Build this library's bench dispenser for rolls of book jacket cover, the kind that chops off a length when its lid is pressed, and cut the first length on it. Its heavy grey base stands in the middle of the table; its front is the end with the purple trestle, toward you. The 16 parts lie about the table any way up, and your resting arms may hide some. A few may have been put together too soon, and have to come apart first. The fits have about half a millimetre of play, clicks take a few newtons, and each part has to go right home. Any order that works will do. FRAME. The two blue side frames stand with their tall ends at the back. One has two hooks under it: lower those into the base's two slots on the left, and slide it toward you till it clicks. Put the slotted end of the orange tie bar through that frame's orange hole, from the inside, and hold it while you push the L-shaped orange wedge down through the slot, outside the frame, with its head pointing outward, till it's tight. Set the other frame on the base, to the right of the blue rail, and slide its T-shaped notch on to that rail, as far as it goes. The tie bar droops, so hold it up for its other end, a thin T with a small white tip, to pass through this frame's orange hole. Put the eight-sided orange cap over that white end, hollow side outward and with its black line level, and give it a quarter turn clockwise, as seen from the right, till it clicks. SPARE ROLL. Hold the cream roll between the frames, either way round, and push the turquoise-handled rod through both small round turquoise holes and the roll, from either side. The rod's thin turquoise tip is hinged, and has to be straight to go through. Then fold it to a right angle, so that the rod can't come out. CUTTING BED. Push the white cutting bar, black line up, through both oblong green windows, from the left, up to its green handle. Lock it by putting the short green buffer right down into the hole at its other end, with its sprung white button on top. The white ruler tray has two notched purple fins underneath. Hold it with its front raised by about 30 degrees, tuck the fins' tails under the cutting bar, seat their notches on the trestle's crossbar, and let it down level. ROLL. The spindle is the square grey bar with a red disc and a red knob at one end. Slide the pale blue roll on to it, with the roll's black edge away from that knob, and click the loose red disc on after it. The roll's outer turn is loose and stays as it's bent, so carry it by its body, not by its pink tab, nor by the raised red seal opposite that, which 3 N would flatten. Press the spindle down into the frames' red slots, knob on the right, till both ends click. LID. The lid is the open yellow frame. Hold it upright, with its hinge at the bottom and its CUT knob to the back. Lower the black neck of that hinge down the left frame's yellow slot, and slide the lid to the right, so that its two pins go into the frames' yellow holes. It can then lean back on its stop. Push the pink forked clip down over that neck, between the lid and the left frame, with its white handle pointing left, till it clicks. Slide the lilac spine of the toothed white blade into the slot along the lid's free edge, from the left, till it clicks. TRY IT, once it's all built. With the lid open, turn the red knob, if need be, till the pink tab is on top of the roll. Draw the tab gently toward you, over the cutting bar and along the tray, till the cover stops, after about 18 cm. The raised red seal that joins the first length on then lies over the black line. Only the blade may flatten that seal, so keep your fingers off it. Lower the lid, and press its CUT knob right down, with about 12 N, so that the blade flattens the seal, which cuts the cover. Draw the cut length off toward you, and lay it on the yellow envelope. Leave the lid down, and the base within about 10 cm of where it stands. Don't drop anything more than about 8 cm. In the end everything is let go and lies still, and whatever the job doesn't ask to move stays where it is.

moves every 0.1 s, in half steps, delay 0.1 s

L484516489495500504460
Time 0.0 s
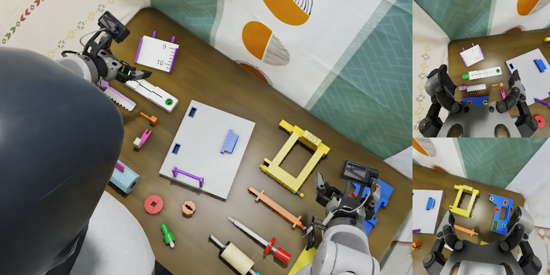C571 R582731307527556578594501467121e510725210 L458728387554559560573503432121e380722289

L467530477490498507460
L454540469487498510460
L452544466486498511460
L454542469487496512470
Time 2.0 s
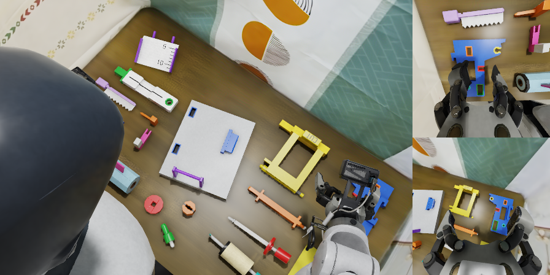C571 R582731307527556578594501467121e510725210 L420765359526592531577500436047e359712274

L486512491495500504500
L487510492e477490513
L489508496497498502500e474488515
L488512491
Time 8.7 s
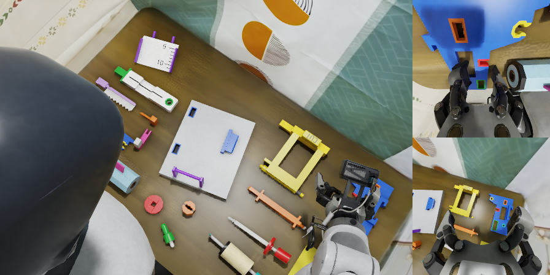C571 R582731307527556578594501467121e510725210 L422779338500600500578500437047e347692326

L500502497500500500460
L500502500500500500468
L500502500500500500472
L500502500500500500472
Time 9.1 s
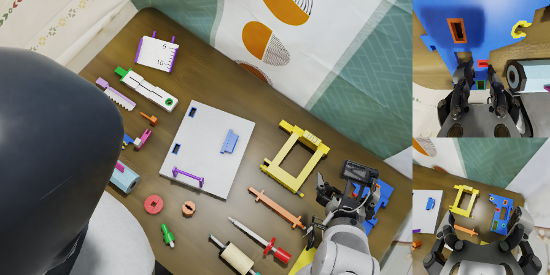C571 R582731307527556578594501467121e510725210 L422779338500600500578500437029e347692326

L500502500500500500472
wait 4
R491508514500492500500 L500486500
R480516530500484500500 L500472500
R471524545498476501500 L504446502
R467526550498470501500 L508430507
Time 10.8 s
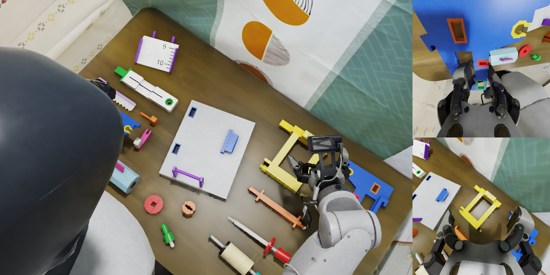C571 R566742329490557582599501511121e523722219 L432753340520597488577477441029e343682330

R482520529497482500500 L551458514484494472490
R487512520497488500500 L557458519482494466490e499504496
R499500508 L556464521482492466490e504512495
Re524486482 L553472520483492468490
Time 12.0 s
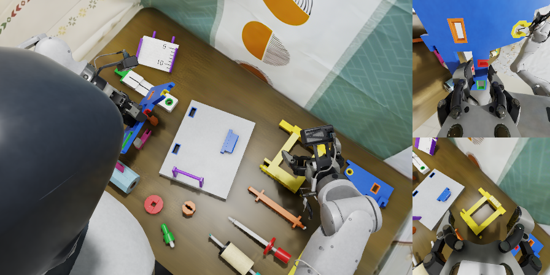C571 R564745333484558580598500519121e533717216 L466739349578550462542414473029e355701324

L559504515480492467490
L559510515479494466490
Re516488488 L558516517479494466490
Re518488487 L554524515483494470490
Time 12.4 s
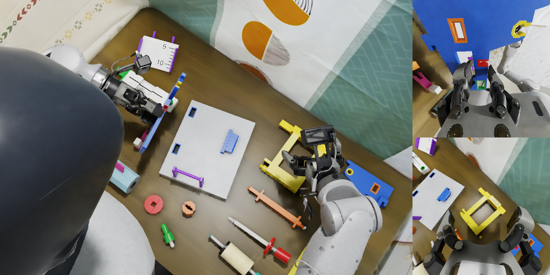C571 R564745333484557580598501519121e533716215 L477742352589524461520403487029e367710322

L545524513485494476490
L537518512487496480490
L522506509493498488490
L516508508494498492490
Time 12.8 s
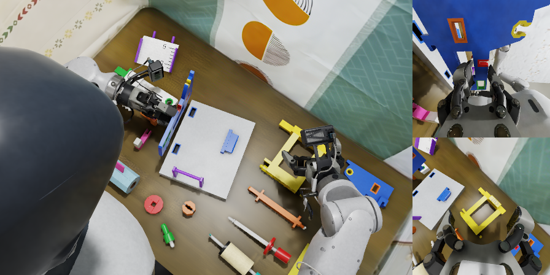C571 R564745333484558580598500519121e535715214 L484747353592509462508400496029e378715321

L515510506496498491490
Re511490492 L515512504496498491490
Re513490490 L514508505497498492490e518496514
L512506506498498494490e513494518
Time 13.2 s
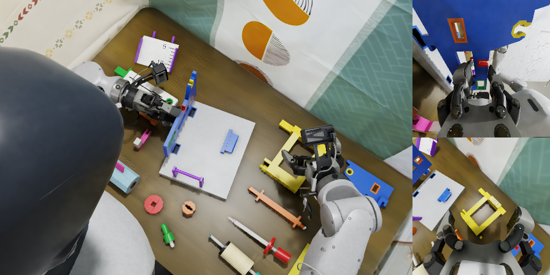C571 R564745333484558580598500519121e536715214 L487750354593502463502400500029e383715322

L508504504
L505504504
L504506502499500496490
L503508500
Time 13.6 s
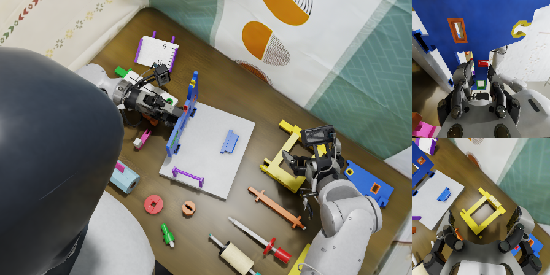C571 R564745333484558580598500519121e536714213 L487752355593501463501400500029e385715323

L504502502
L502496503
L502494503
L504494502
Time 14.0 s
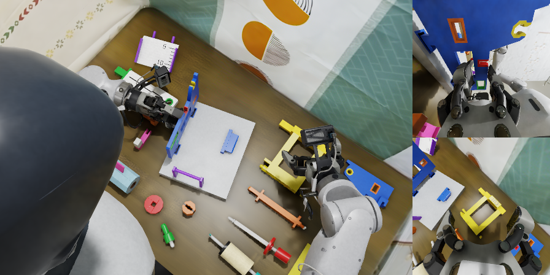C571 R564745333484558580598500519121e537714213 L487753355593501463501400500029e386715324

L504492502
L501494502e496496508
L501496502
hold
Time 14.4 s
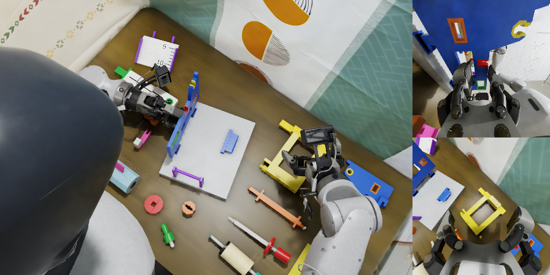C571 R564745333484558580598500519121e537714213 L488752355593500463500400500029e386714324

hold
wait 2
L500502500
L500508500498500501490
L500506500
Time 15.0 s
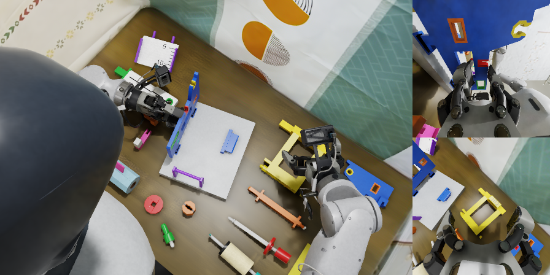C571 R564745333484558580598500519121e537714213 L488753355593500463500400500029e386714324

hold
hold
hold
L503500498
L502502496
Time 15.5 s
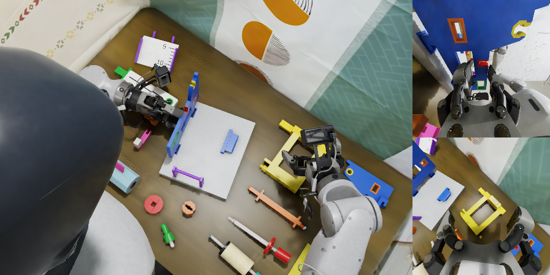C571 R564745333484558580598500519121e537714213 L488753355593500463500400501029e386714325

hold
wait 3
L502506499
L502510499
L500510500500502500490
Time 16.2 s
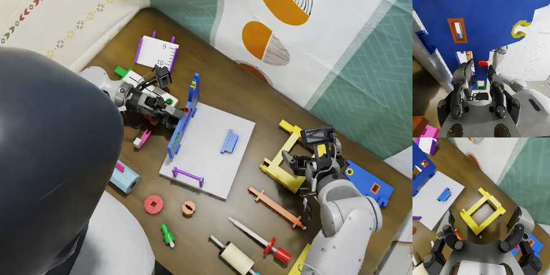C571 R564745333484558580598500519121e537714213 L488754354593500463500400501029e387714325

L500510500
L502508499
hold
hold
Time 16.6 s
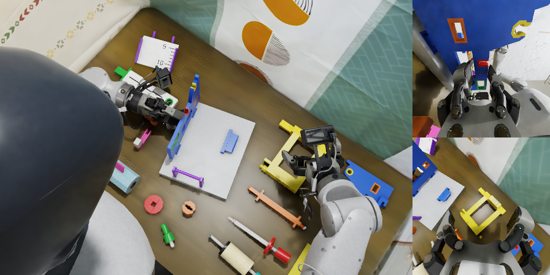C571 R564745333484558580598500519121e537714213 L488755354593500463500400501029e389714325

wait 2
L500504497
L500506497
L499508498
L499508498
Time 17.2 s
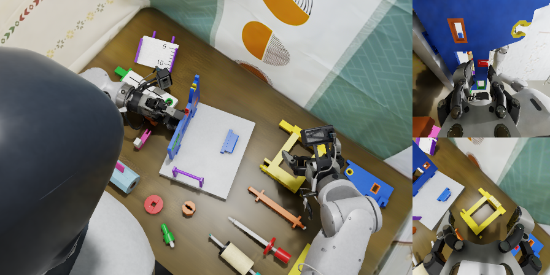C571 R564745333484558580598500519121e537714213 L488756354593500463500400501029e389714325

L500506500
hold
hold
hold
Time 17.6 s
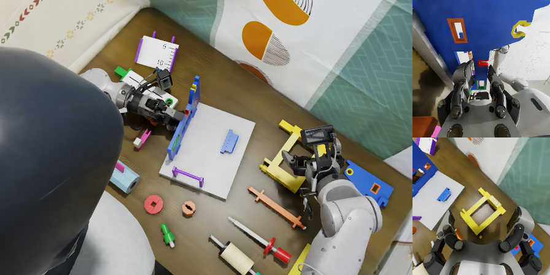C571 R564745333484558580598500519121e537714213 L488757354593500462500400501029e390714325

hold
L498500494
L496500488
L494500485
L492502483499502498490
L494502489
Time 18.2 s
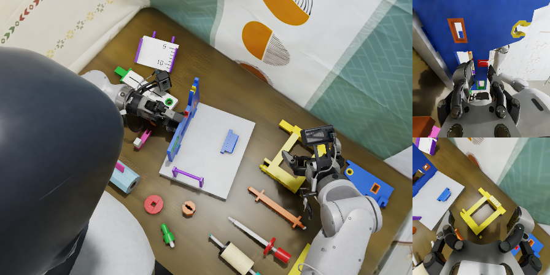C571 R564745333484558580598500519121e537714213 L487757353593500463500400501029e388715324

L497500492
L498500497
L498500497
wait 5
L499500498500500500516
L499502498500500500516
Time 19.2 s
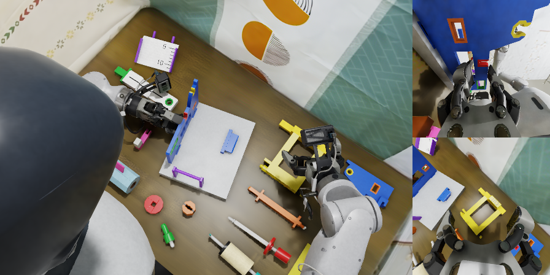C571 R564745333484558580598500519121e537714213 L487757352593499462499400501030e388715324

L500502500500500500513
hold
hold
hold
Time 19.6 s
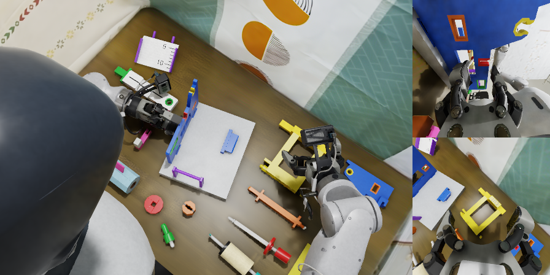C571 R564745333484558580598500519121e537714213 L487757352593499462500400501043e387715324

hold
L492500503
L486500505
L460500517
L439502526
L456506521
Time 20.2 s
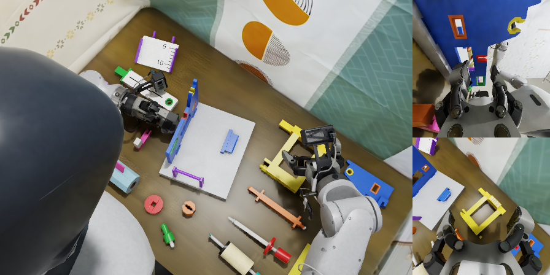C571 R564745333484558580598500519121e537714213 L480756354592499462499400501043e385714325

L456502518501500502500e472486516
L442494519e463480521
L447500520504502502500
L480480500514508502500
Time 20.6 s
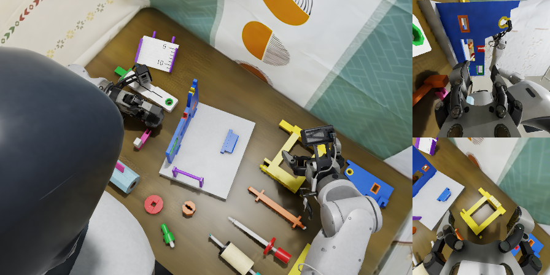C571 R564745333484558580598500519121e537714213 L471756358592499462499400500043e379711327

L503454488521514502500
L522438476530518500500
L536440465533520500500
L543444460533522500480e485472529
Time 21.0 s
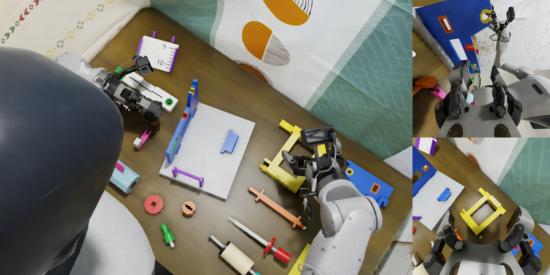C571 R564745333484558580598500519121e537714213 L475745354587508452499402481043e374708330

L543450465534522499480e495472534
L542462463536522501487
L545468463533520500500
L545476466533520500500
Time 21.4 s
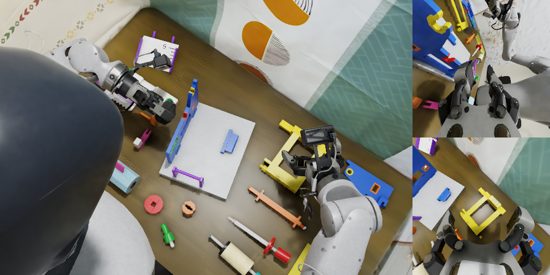C571 R564745333484558580598500519121e537714213 L484737347580522444495410458023e375704335

L547480467534522499500
L548486464534522499500
L548490464534520499500
L546498465533520500500
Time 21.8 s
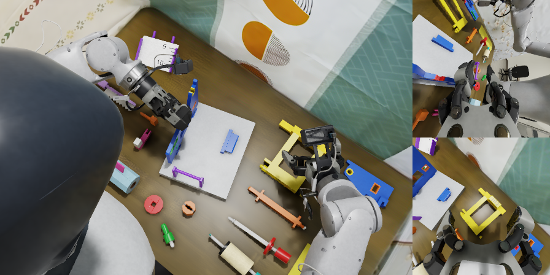C571 R564745333484558580598500519121e537714213 L494735340571537440487423438023e382703339

L546500465532522499500
L546504465534522499500
L546506465534522499500
L548510464532520499500
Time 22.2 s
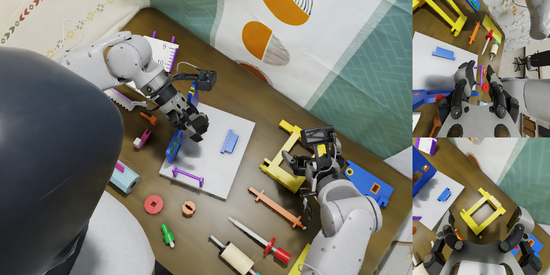C571 R564745333484558580598500519121e537714213 L503737333561552440476440423023e391702341

L548514464533520500500
L545522463533522500500
L546528465534522499500
L545538466533520500500
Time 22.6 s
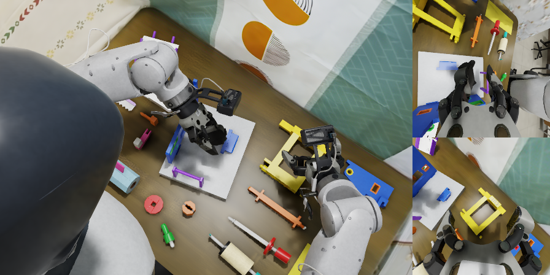C571 R564745333484558580598500519121e537714213 L512741326553566447464461416023e402702341

L545542463533520500500
L526528478518512501500
L524530479516512501500
L531548481526514501500
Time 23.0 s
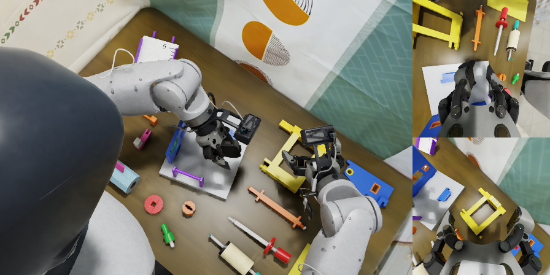C571 R564745333484558580598500519121e537714213 L519749321548575454455476414023e412701339

L528540474520514500500
L524540479517512500500
L525546486518510501500
L522542479517510502500
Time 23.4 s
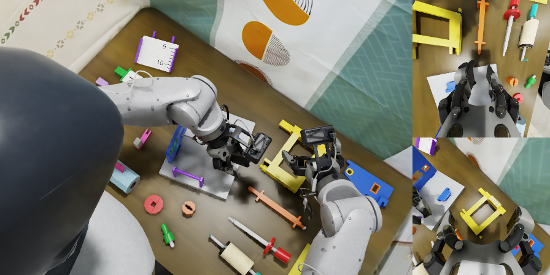C571 R564745333484558580598500519121e537714213 L525758316544581461447488416023e419701336

L518534487514508502500
L510520493507504500500
L506516495507504500500
L506520495507504500500
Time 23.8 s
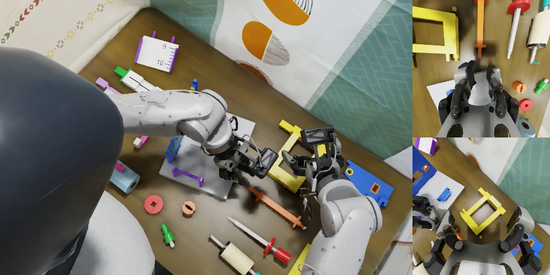C571 R564745333484558580598500519121e537714213 L528763314542584465443495418023e423701334

L507520492506504501500
L506516495506502501500
L508514497506502501500
L508512497506504501500
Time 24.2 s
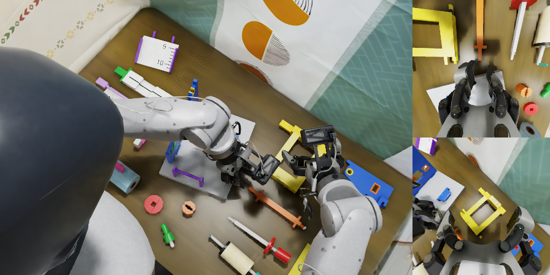C571 R564745333484558580598500519121e537714213 L529766312541585468441498419023e425701332

L506512498
L505512496504502499500
L502508499
hold
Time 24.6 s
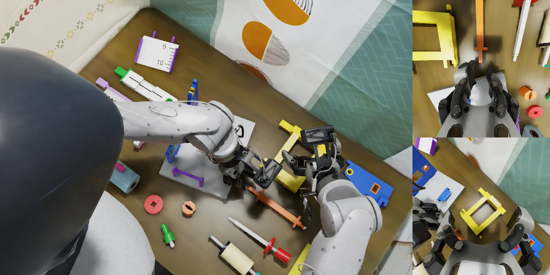C571 R564745333484558580598500519121e537714213 L530768312541586469440500420023e427701331

hold
hold
L506516498
L512528493
L508524491
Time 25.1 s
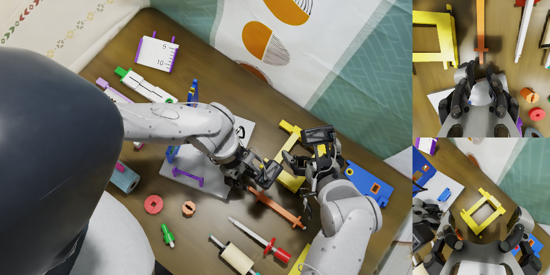C571 R564745333484558580598500519121e537714213 L532771311541586470440500420023e428700330

L507518492
L505518494
L505516494
L505514494
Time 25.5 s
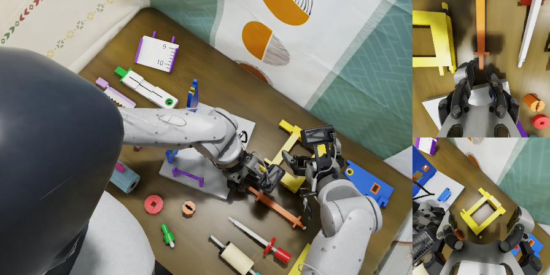C571 R564745333484558580598500519121e537714213 L533774310541586470440500420023e431700328

L505514494
L504514495
L504512495
L503508498
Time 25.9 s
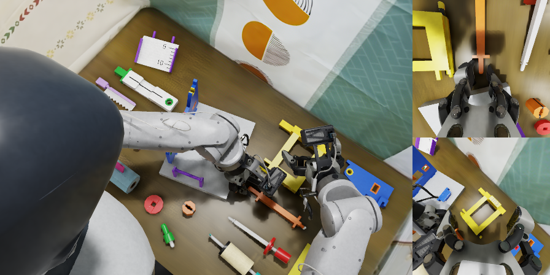C571 R564745333484558580598500519121e537714213 L534777309541586470440500420023e433700326

L502504499500500503477
L500502500500500503477
L500498500500500500489
L500498500500500500491
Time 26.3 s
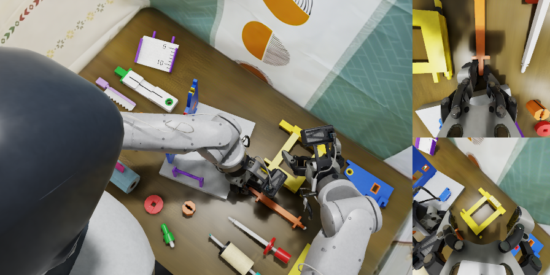C571 R564745333484558580598500519121e537714213 L535778309540586469440499420010e434700325

L500498500500500500491
L500498500500500500491
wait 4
L501490502
L501482502
L503472500
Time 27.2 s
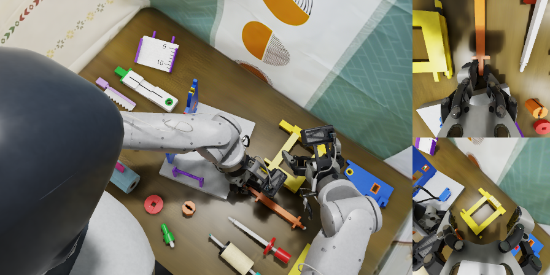C571 R564745333484558580598500519121e537714213 L534776309540587469440499420010e433700326

L501468502
L503468500
L502470503
L504470502
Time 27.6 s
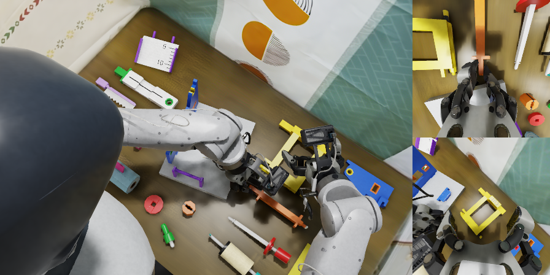C571 R564745333484558580598500519121e537714213 L534770309540587469440499420010e432700328

L502470503
Re508492494 L503468500
Re510492493 L501468502
L501470502
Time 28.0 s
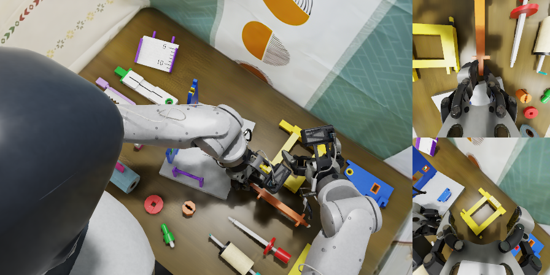C571 R564745333484558580598500519121e537713213 L534764309540587469440499420010e431699330

L502470503
L500468503
L498466501
L478460497496492498491
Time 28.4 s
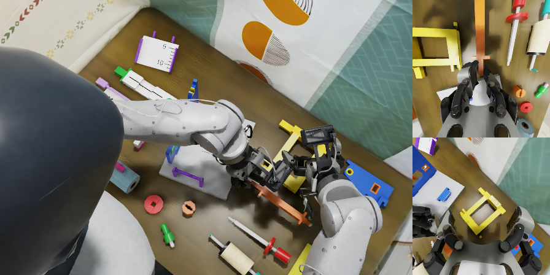C571 R564745333484558580598500519121e538713212 L534758309540587469440499420010e429699332

L458452494490484497491
L465468494492488499491
R504476485498500507460 L451460492488484497491
R505450471494500512460 L428442487482474496491
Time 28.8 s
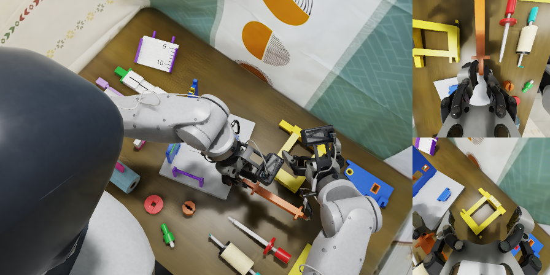C571 R563743332482558579598504520109e539712211 L526749308545584468450494414010e418702335

R515420456494500515460 L420438493482470496491
R516402448492498519460 L425440494481470494491
R516410455490500517463 L442452499484474495491
R511424464490500517478 L452464503486478498491e437498510
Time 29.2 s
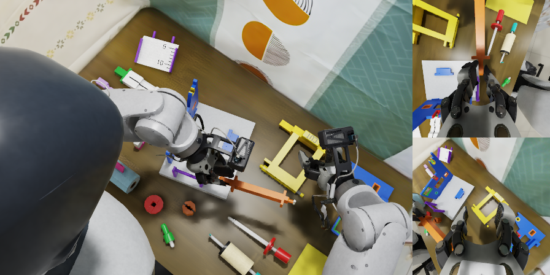C571 R565726323473560575596519519049e545706208 L511737307554578469470483406010e402706337

R506432468490500517492 L460468503486480498491e444492512
R508456481496500508500 L476482505493488498491
R500456487494500512500e530456487 L478480507490486497491
R488444481488498524500e539444488 L468470511485476496491
